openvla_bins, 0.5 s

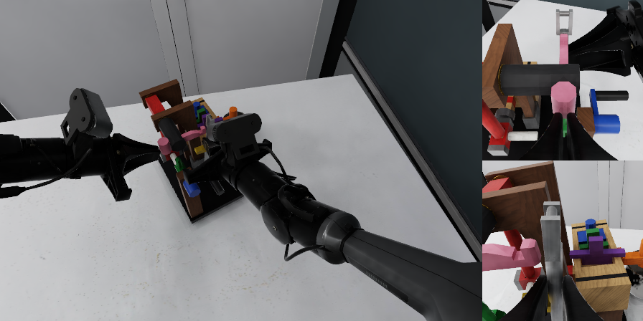R -56 -33 548, -54 -45 71, 84 -33 43, 10. L -153 -12 497, 74 -7 66, 51 70 -50, 3. Camera 646, 0 -58 -81

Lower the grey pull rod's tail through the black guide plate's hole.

127 130 129 129 130 127 0 128 128 128 128 129 128 4
